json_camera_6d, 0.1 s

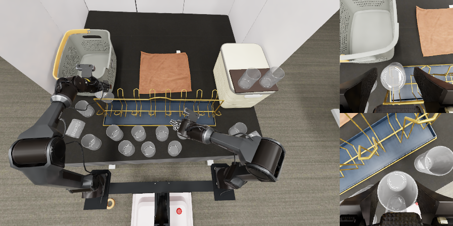R 80 86 778, 7 13 99, 87 48 -13, 65. L -350 -136 758, 0 -16 99, 100 5 1, 77. Camera 850, 4 -40 -92
{"right": {"position": [0.080, 0.086, 0.778], "rotation": [0.493, -0.867, 0.077, 0.867, 0.482, -0.126], "gripper": 0.065}, "left": {"position": [-0.350, -0.136, 0.758], "rotation": [0.046, -0.987, -0.156, 0.999, 0.045, 0.010], "gripper": 0.077}}

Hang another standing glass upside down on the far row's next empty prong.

{"right": {"position": [0.072, 0.066, 0.734], "rotation": [0.542, -0.813, 0.212, 0.831, 0.556, 0.010], "gripper": 0.054}, "left": {"position": [-0.329, -0.137, 0.725], "rotation": [-0.102, -0.988, -0.120, 0.992, -0.092, -0.081], "gripper": 0.098}}
